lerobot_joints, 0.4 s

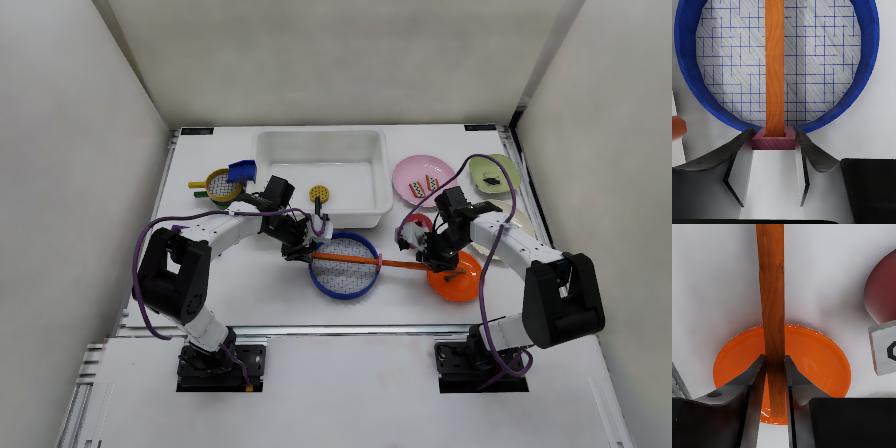R joints 15 80 48 -51 -19 -68, 218 -220 63, 3 33 -94, 99 -10 -1, 14. L joints -24 92 56 -38 41 65, 250 95 80, -7 -69 -72, -100 10 0, 32. Camera -201 36 959, 52 0 -85, -1 -100 0
{"right_j1.pos": 15.2, "right_j2.pos": 80.4, "right_j3.pos": 48.2, "right_j4.pos": -51.4, "right_j5.pos": -18.9, "right_j6.pos": -67.7, "right_grip.pos": 16, "left_j1.pos": -24.1, "left_j2.pos": 91.8, "left_j3.pos": 56.3, "left_j4.pos": -38.0, "left_j5.pos": 41.0, "left_j6.pos": 64.8, "left_grip.pos": 37}

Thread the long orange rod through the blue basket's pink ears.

{"right_j1.pos": 15.2, "right_j2.pos": 80.4, "right_j3.pos": 48.2, "right_j4.pos": -51.4, "right_j5.pos": -18.9, "right_j6.pos": -67.7, "right_grip.pos": 0, "left_j1.pos": -24.1, "left_j2.pos": 92.2, "left_j3.pos": 56.2, "left_j4.pos": -37.5, "left_j5.pos": 40.7, "left_j6.pos": 65.0, "left_grip.pos": 29}
